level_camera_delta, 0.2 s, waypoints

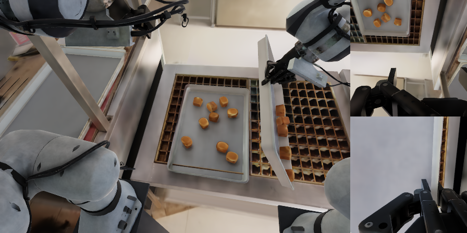R 290 629 568, -48 87 9, -85 -49 17, 12. L -144 322 491, 11 89 45, -99 4 16, 88. Camera 719, -8 82 57, 99 10 0

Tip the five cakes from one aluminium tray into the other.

R482501508501500501489
